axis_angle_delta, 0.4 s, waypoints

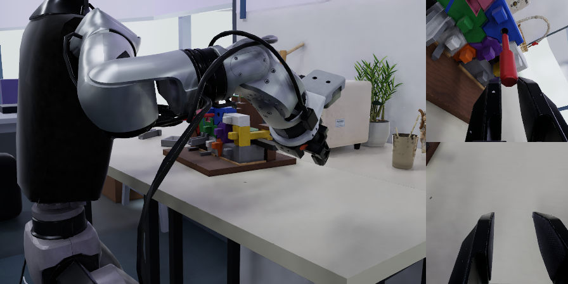R 237 -302 99, 74 34 -58, 25 -94 -23, 33. L 232 79 112, 94 -31 -13, -4 -49 87, 14. Camera -232 -733 236, 55 81 -19, 83 -56 0

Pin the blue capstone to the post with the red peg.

right position: -0.2 0.1 0.0; rotation: -0.58 0.63 0.52 0.6; gripper: 3.4
left position: 0.8 -0.1 0.0; rotation: -0.08 0.85 0.52 0.1; gripper: 0.0
